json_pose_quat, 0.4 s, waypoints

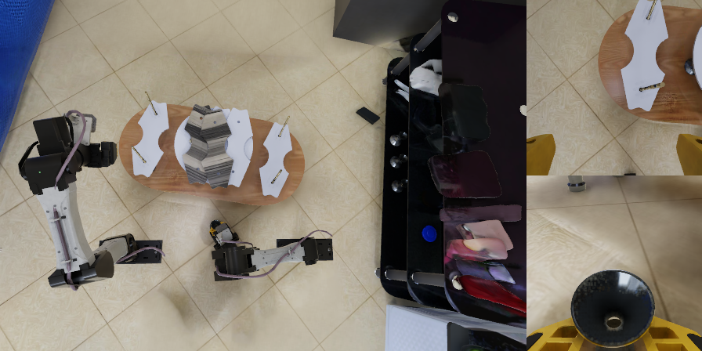R 98 18 34, 80 50 -34, 53 -85 0, 21. L 276 349 470, 48 -2 -87, -3 -100 1, 77. Camera -14 -4 1370, 24 -12 -96, -1 -99 12
{"right": {"position": [0.098, 0.018, 0.034], "rotation": [0.159, -0.788, -0.223, -0.551], "gripper": 0.021}, "left": {"position": [0.276, 0.349, 0.470], "rotation": [0.006, 0.968, -0.014, 0.251], "gripper": 0.077}}

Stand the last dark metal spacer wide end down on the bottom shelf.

{"right": {"position": [0.102, 0.009, 0.057], "rotation": [0.148, -0.800, -0.208, -0.543], "gripper": 0.000}}
